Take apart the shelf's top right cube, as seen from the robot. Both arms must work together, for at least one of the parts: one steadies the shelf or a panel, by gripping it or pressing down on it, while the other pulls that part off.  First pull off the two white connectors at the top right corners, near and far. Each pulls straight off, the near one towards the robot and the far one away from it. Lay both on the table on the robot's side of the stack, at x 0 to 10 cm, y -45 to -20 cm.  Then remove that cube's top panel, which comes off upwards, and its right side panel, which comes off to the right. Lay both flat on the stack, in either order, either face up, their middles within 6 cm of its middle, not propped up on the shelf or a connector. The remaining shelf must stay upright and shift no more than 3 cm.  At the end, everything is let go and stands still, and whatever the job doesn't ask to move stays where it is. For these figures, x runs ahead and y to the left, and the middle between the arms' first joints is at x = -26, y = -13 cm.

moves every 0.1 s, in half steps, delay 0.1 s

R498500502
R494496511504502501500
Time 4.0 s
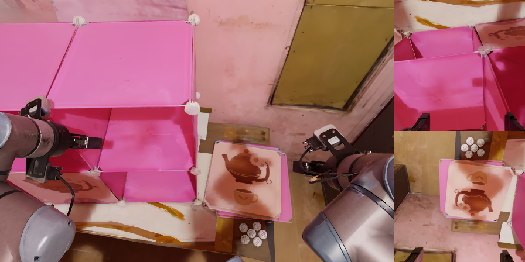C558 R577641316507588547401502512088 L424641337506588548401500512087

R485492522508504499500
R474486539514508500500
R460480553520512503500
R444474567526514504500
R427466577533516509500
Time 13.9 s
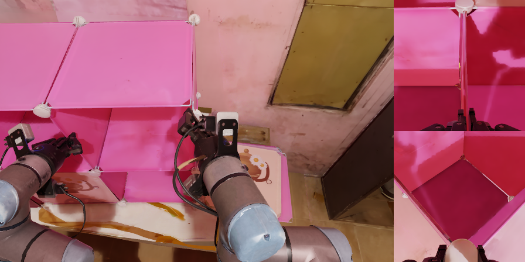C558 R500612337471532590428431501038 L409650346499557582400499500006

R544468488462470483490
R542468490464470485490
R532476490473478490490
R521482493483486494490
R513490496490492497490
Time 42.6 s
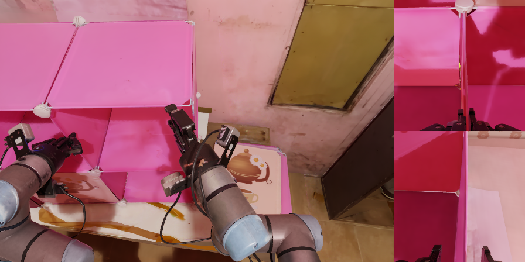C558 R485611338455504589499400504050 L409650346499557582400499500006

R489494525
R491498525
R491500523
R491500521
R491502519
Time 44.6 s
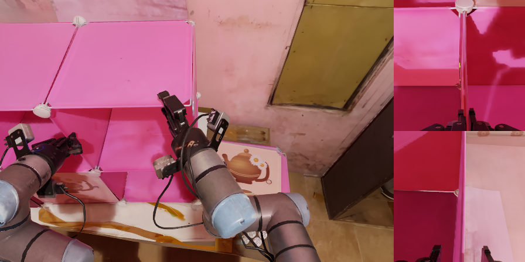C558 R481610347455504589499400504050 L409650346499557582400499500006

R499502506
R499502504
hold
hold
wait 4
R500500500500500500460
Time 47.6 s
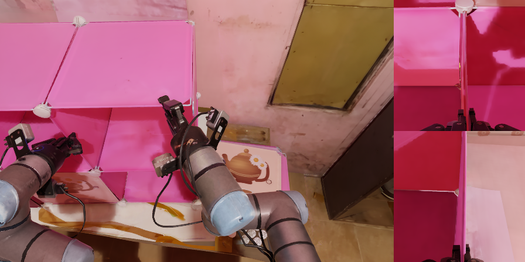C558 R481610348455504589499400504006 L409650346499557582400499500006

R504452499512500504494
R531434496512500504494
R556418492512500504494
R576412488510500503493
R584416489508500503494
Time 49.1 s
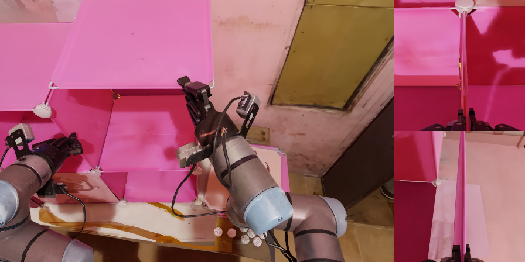C558 R493593346455495589503400496006 L409650346500557582400500500006

hold
R503502505
R517502510
R539502522498502498494
R566504533
R597504544
R626504550499504496494
R657506550499504496494
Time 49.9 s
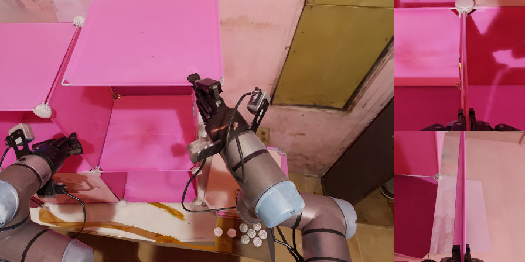C558 R500593350455496589502400497006 L409650346500557582400500500006

R684506543499506496494
R706508532496506497494
R724508515496506497494
R737508494496506497494
R742508473496506497494
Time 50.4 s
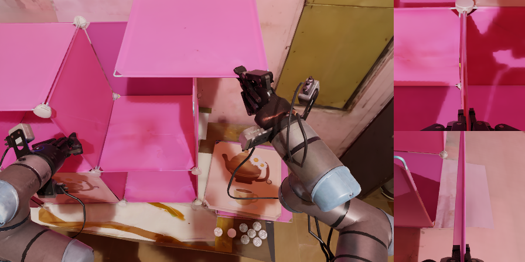C558 R528595356458498591500400498006 L409650346500557582400500500006

R741508450496506499494
R734508429496506499494
R720506409498506500494
R702506397498506500494
R679504389
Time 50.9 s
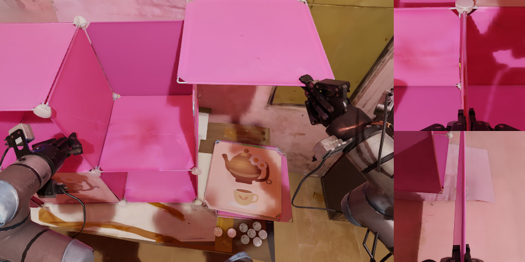C558 R564596349461500592499400500006 L409650346500557582400500500006

R655502388498506500494
R627502396
R599502411
R570502433
R542502455
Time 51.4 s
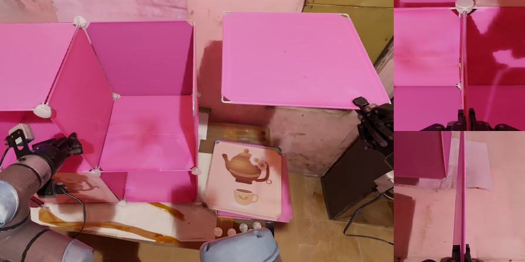C558 R586596333463501593499400501006 L409650346500557582400500500006

R524500475
R512500487
R507498493
R505498497
hold
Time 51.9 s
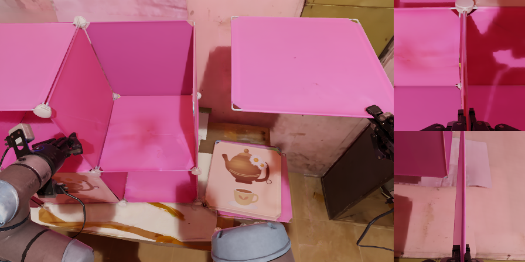C558 R590597329463501593499400501006 L409650346500557582400500500006

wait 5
R502504500
R514514502
R532530504
R554550505
R576574506
R594600509
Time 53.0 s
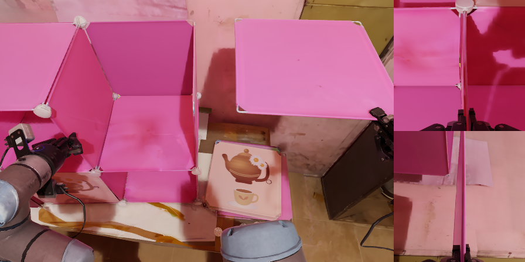C558 R594600329463501593499400501006 L409650346500557582400500500006

R610626509500502500494
R622654511
R628682509
R630710510498502500494
R624736509
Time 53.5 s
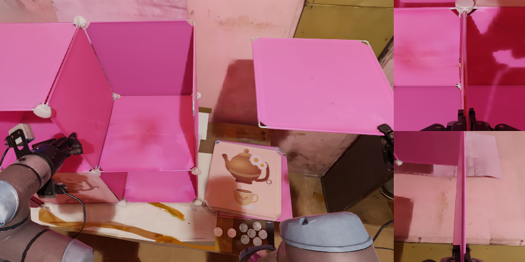C558 R611619330464501593499400501006 L409650346500557582400500500006

R590688506
R580708505498502500494
R568728503
R559764500498504500494
R542714500
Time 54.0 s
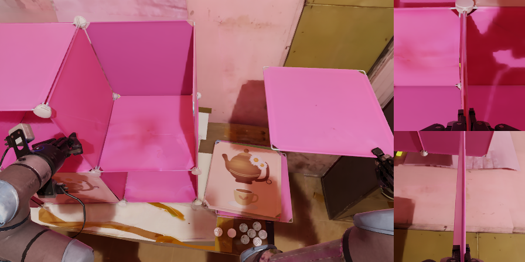C558 R626651332465502594499400502006 L409650346500557582400500500006

R527734498
R508750497
R501702496
R482726496498502500494
R463742493
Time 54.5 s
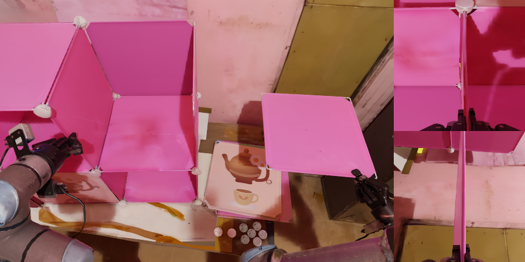C558 R630687331466503594499400503006 L409650346500557582400500500006

R441766492
R447712493
R426718492498502500494
R409716489
R387724488
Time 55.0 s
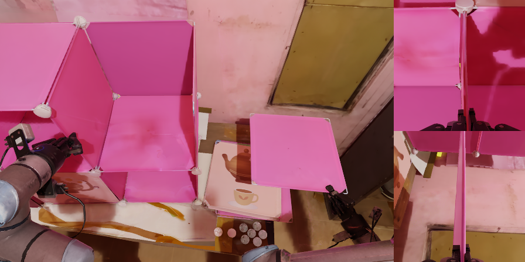C558 R623721330466504594499400503006 L409650346500557582400500500006

R368724488498502500494
R392668489
R386656490
R384640490498502500494
R378634489
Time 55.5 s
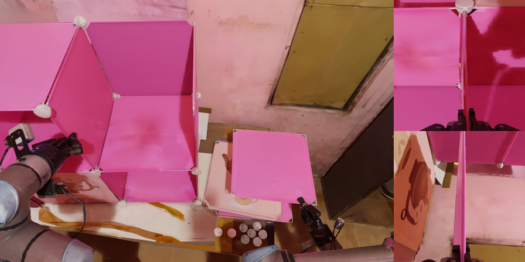C558 R606751329467504594499400504006 L409650346500557582400500500006

R378624489
R388606491
R406584493
R430558494
R454536498
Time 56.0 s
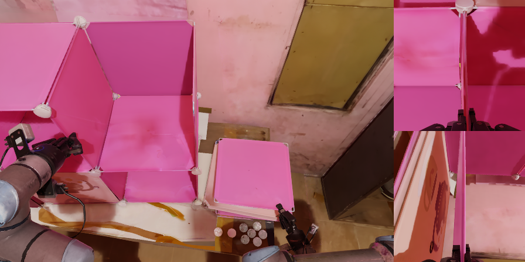C558 R589769327468505595499400505006 L409650346500557582400500500006

R474520498
R486510500
R492504499
R496502499
hold
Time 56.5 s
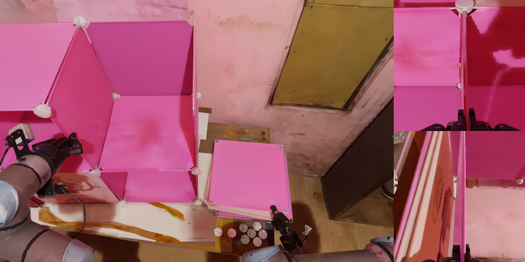C558 R585772327468505595499400505006 L409650346500557582400500500006

hold
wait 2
R500500500500502500520
R500500500500502500520
R500500500500502500520
R502500500500502500520
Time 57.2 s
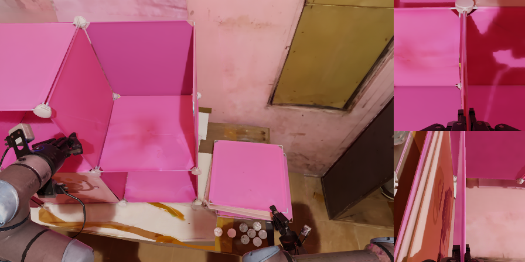C558 R585772327468505595499400505011 L409650346500557582400500500006

R500500500500500500509
hold
hold
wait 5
R500502502492500497500
R500506502485500494500
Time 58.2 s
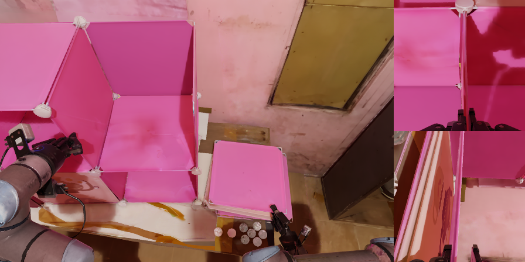C558 R585772327468505595499400505026 L409650346500557582400500500006

R499510504473500490500
R499514506461500487500
R499518506454502484500
R501522508448502481500
R509520495454502484500
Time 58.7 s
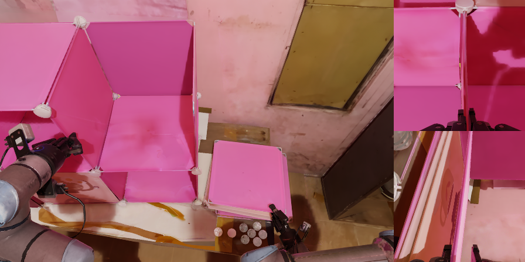C558 R584774327468521592494402520026 L409650346500557582400500500006

R515516482461502487500
R518514470469504490500
R517510466477502491500
R522482444485502494500
R526456427492502497500
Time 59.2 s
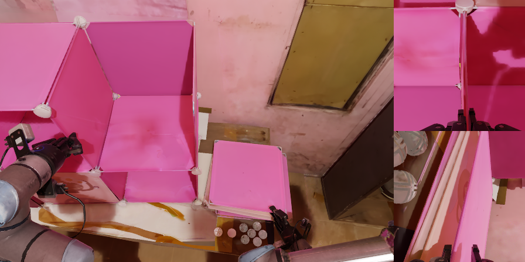C558 R585776325471541587487409539026 L409650346500557582400500500006

R524430425500500500500
R524412431506500503500
R517428452506500503500
R510448469
R506468483
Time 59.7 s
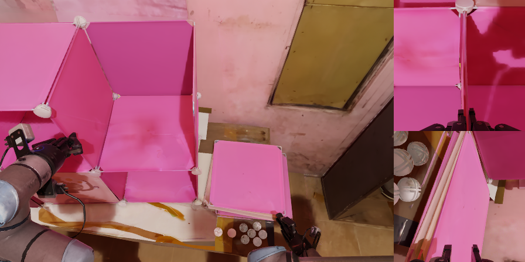C558 R589768315471542586487409540026 L409650346500557582400500500006

R503484492
R501492496
R500496498
hold
hold
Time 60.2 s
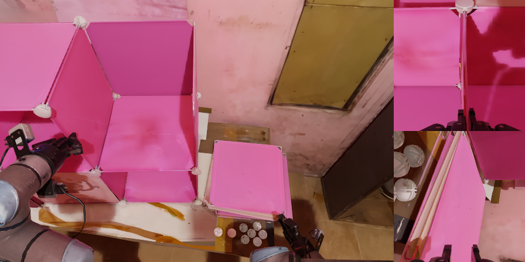C558 R589765313471541587487409539026 L409650346500557582400500500006

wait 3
R499496504502500500500
R494480513506498499500
R488456529514496500500
R479424548522494499500
R473392565532494500500
R468364582540494501500
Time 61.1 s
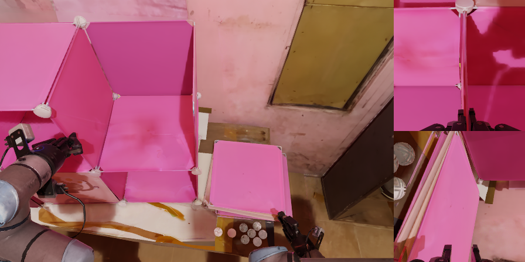C558 R588760316470536588487407534026 L409650346500557582400500500006

R465340594546496502500
R465322604550500503500
R467310610550504505500
R472308617550508505500
R475312620546514506500
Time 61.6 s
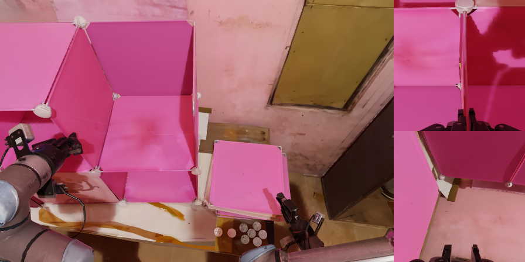C558 R583736331468514594487401511026 L409650346500557582400500500006

R481326623540520505500
R485346623531526506500
R487374623520530505500
R487406621508534501500
R482438617496534497500
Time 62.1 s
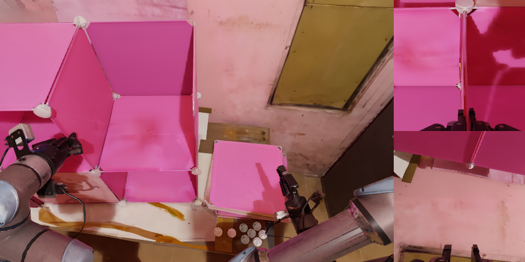C558 R580710349478494597491401491026 L409650346500557582400500500006

R475470608485534492500
R467500596476534487500
R458526583468532482500
R452546568461528476500
R447562551457524474500
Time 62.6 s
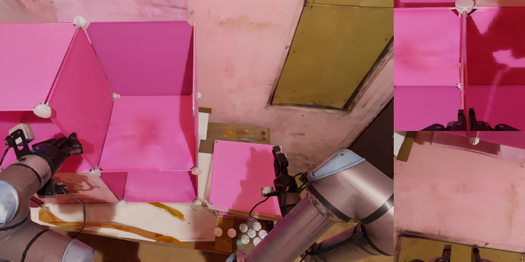C558 R577704365496501600486401500026 L409650346500557582400500500006

R442570537455518472500
R442574522456514470500
R446570511458510470500
R451564501461508472500
R460552497469504476500
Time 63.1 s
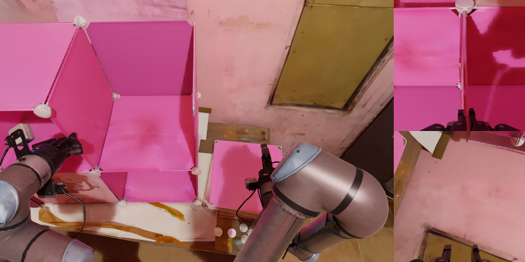C558 R569714371508522597473407524026 L409650346500557582400500500006

R471538494476502483500
R480524495486502488500
R488514496491500493500
R494508499
R496504499
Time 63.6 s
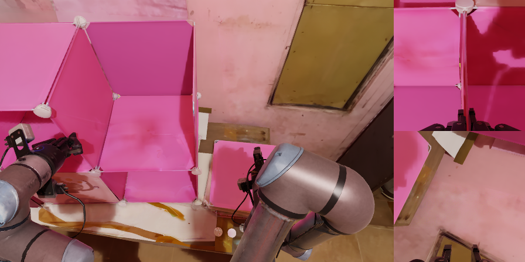C558 R565720370512533594466413535026 L409650346500557582400500500006

hold
hold
R490480501495494495510
R481458503491490493510
R467422504482480483510
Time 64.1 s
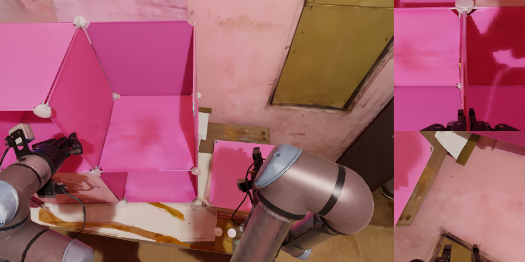C558 R564719370511534593464414536026 L409650346500557582400500500006

R455394506475472478510
R445372507469466474500
R439358506464462471500
R435350503462460469500
R433344503462460469500
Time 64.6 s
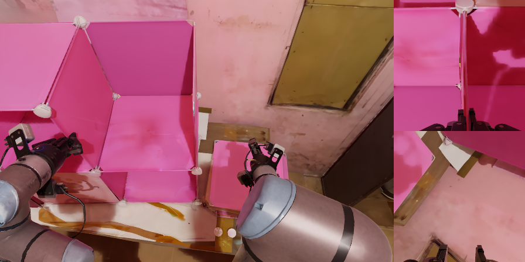C558 R558704372503546589449424541036 L409650346500557582400500500006

R431340501462458467500
R431340501462458467500
R431338501462458467500
R433338501462458467500
R433338501462458467500
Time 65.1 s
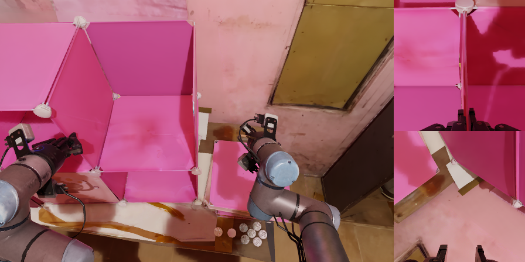C558 R547681373494563577429443541036 L409650346500557582400499500006

R433336501462458467500
R433336501460458468500
R433336501460458468500
R435338501460458468500
R435338501462458467500
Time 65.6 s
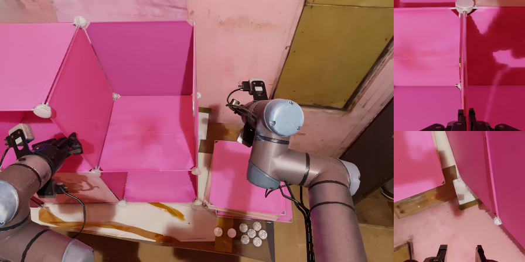C558 R538657374491579561412465533036 L409650346500557582400499500006

R435340501462460467500
R433340503462460467500
R427346502464462469500
R421352499466464471500
R413366498469468476500
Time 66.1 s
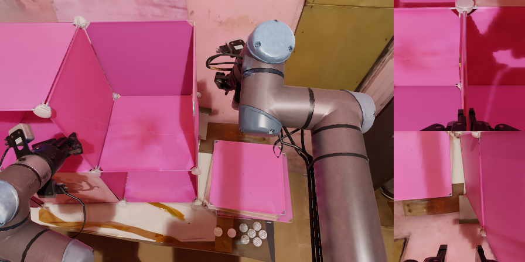C558 R527633374495591542403486518036 L409650346500557582400499500006

R408378495475472478500
R400392494478476481500
R396402494480480483500
R409436498486486488500
R423466502491492493500
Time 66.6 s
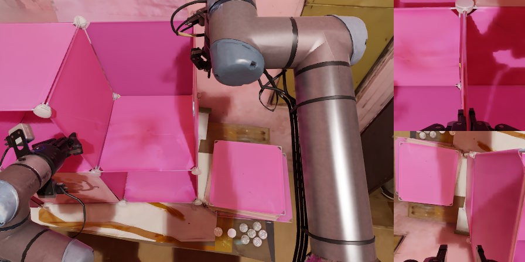C558 R513615373501596529400499504036 L409650346500557582400499500006

R439494506495496495500
R451510507
R458518508
R462520509
R466520510
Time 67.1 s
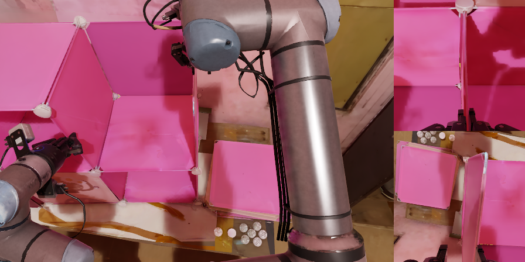C558 R504613373503597526400503501036 L409650346500557582400499500006

R470520510
R479516509
R484518510
R493520509
R497520510
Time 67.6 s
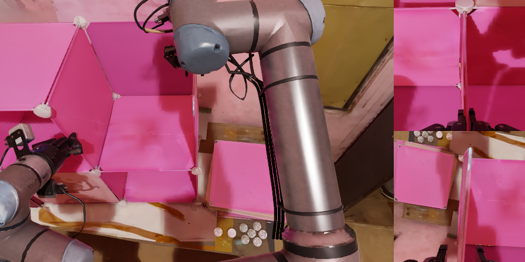C558 R500615374503597526400503501036 L409650346500557582400499500006

R499522510
R499520508
R499518508
R501514506
R501514506
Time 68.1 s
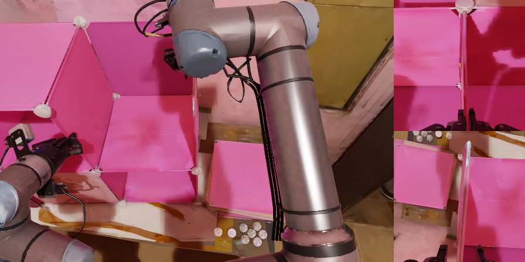C558 R499618375503597525400503501036 L409650346500557582400499500006

R501512506
R501510506
R501510506
R501508506
R501508506
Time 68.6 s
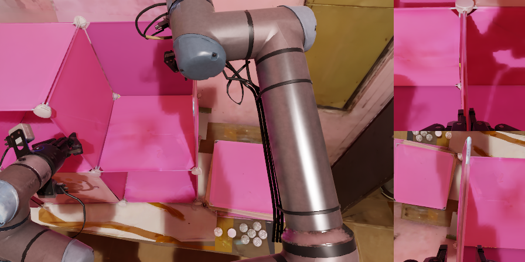C558 R499620375503597525400503501036 L409650346500557582400499500006

R501508506
R501508506
R501508504
R501508504
R501508504
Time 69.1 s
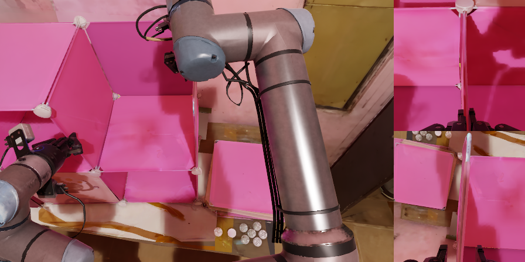C558 R499621376503597525400503501036 L409650346500557582400499500006

R501508504
R501508506
R501506506
R501504504
R501504504
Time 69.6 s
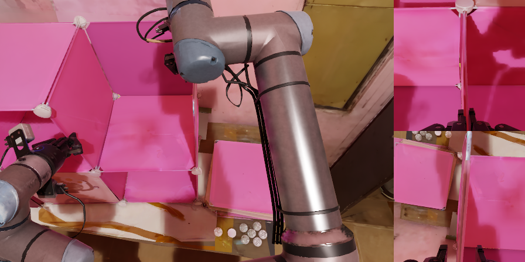C558 R499622376503597525400503501036 L409650346500557582400499500006

R501502504
R501502504
R502500502
hold
hold
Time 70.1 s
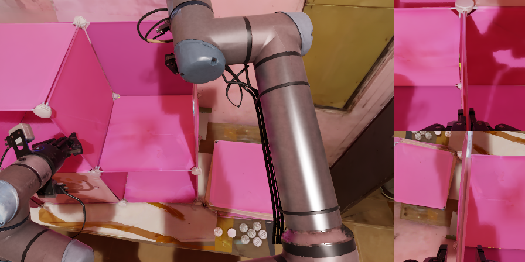C558 R499623377503597526400502501036 L409650346500557582400499500006

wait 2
R500500500500498500464
R500500500500498500464
R500500500500498500464
hold
R500500500500500500479
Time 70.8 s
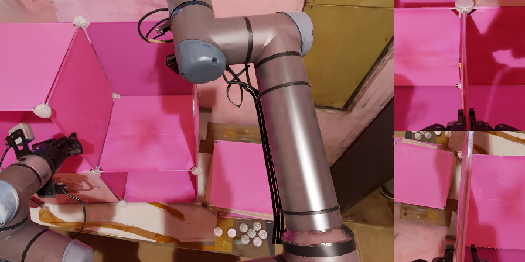C558 R500623377503597526400503501013 L409650346500557582400499500006

R498500500500500502494
R498500500500500500495
R498500500500500500495
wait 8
R508500499
R520500499501500496495
R520500499
R528500500
R533500498499502494495
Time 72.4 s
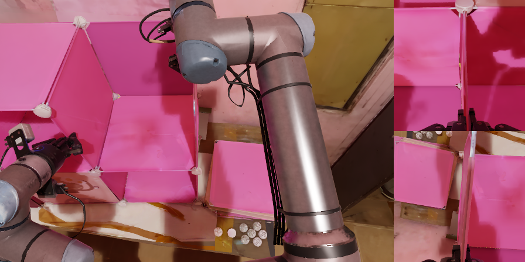C558 R501623377503597526400503501006 L409650346500557582400499500006

R528500500499502494494
R530498500499502494494
R530496500
R528494500
R526492500501500496494
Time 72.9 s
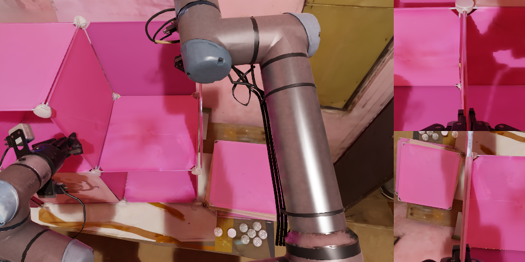C558 R505623377506597525400506501006 L409650346500557582400499500006

R524492499
R518494498
R530484500
R542472500
R538474499
